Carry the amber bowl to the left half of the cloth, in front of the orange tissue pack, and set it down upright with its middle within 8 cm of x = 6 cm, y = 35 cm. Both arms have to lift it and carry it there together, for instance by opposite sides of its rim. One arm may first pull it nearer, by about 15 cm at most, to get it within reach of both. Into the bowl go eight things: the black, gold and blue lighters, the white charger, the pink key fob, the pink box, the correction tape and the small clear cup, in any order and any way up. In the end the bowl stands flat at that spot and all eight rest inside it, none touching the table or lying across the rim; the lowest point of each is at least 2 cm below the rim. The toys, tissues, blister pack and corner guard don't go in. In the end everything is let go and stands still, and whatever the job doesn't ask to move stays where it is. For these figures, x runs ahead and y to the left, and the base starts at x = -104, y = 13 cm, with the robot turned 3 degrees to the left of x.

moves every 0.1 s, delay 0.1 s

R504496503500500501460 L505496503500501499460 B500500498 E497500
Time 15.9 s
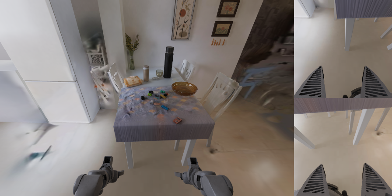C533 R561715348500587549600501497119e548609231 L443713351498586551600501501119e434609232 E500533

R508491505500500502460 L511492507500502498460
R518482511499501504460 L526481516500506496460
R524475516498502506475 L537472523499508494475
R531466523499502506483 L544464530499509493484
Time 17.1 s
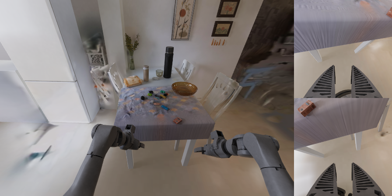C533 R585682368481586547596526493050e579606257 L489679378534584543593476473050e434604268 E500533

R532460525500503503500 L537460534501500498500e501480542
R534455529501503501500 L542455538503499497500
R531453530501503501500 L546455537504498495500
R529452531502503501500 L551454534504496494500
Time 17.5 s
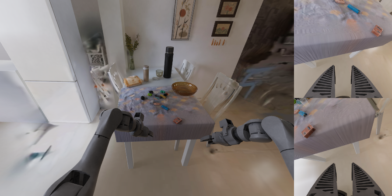C533 R594669376478585548595530490050e593598264 L502667388536582544593474473050e435598281 E500533

R530450531502503501500 L550454534504494495500
R525452530502503501500 L551454533505494496500
R526452531503504500500 L552454533505494496500e528480523
R521456528503503500500 L547458530504494496500e520478523
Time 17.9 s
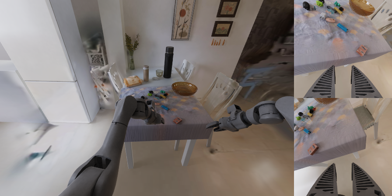C533 R605649389478583551593533486050e603585276 L523647402538576552592469479050e451593290 E500533

R518461524502503501500 L538462529504495497500
R514471517 L529472520503497497500
R510479512 L520480513502498498500
R504489506e508490501 L508492507
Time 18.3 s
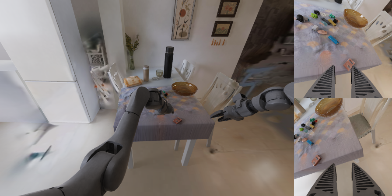C533 R611636397479582554593534484050e607577283 L537635411538572558592465483050e458586297 E500533

R501494502e506495498 L503496503e496497504
R506497502 Le494499503
R503498502 L496501502
R502499502
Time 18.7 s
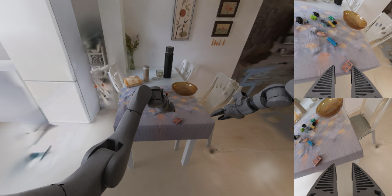C533 R611634398479582553593534484050e608574283 L538633413538572558592465483050e458584299 E500533

R502499502
R502499501
R502500501
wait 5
B505499500
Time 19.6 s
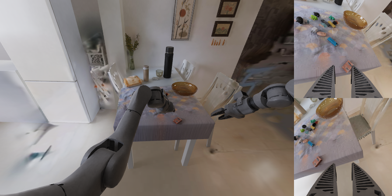C533 R612634398479582554592534484050e608574284 L538633413538572558592465483050e458584299 E500533

B510498501
B515496501
B518495501
B520494501
B520493501
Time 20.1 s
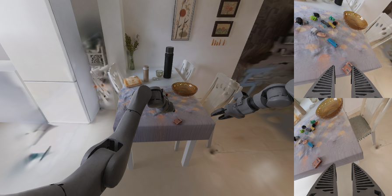C533 R615634399479582554593534485050e613574285 L542633413537572559592465484050e462584298 E500533

B521493501
B521493501
B521493501
B521493501
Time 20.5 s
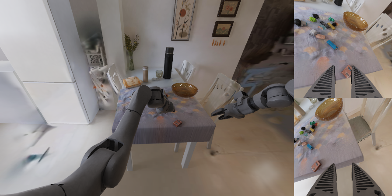C533 R616634399479582554593534485050e613574284 L542634413537572559592465484050e463584298 E500533

B521493501
B521493501
B521493500
B521493501
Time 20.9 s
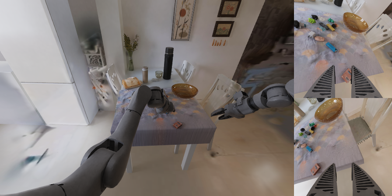C533 R615635401478582553593534486050e613575286 L541635414536572559593465485050e463585298 E500533

B521493501
B521493501
B521493501
B521493501
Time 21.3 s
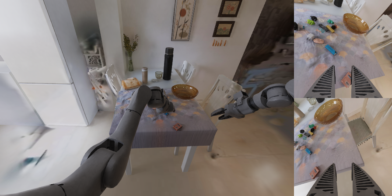C533 R614636399479582554593534485050e612576284 L540635412537572559593465484050e461586297 E500533

B521493502
B521493502
B520493502
B520493501
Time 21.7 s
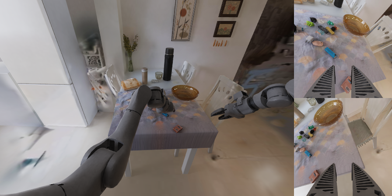C532 R615631401478582554593534485050e613571286 L541631414537572559593465485050e463582299 E500533

B520493501
B521493501
B521493502
B521493502
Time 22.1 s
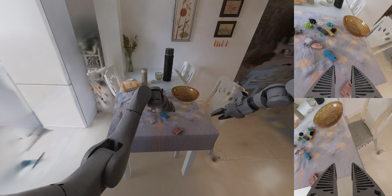C532 R610634401479582554593534484050e607574286 L536634414537572559592465484050e457585300 E500533

B521493502
B521493501
B521493501
B521493501
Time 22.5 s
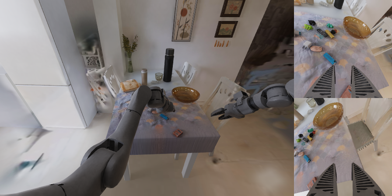C532 R615633400479582554593534484050e612573285 L541632414538572558592465483050e461583300 E500533

B521493502
B521493502
B521493502
B521493501
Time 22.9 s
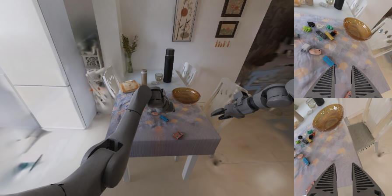C533 R614634397479582554593534484050e611574282 L541634411538572558592465483050e461584297 E500533

B521492501
B521492501
B521492501
B521493502
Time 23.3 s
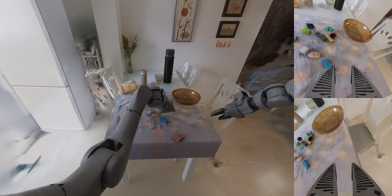C532 R615633400478582554593534485050e613573285 L541632413537572559593465485050e463583298 E500533

B520493502
B520493502
B520493501
B521493501
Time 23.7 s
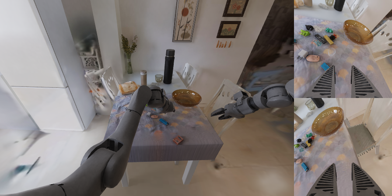C533 R610636400479582554593534485050e608576285 L537635414537572559592465484050e458586299 E500533

B521493501
B521493502
B521493502
B521493502
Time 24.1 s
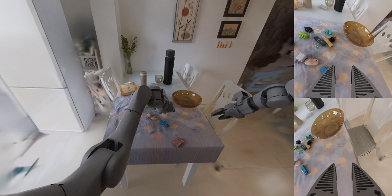C533 R613632400479582554593534485050e611572285 L540632413537572559592465484050e460583299 E500533

B521493501
B521493501
B521493501
B521493501
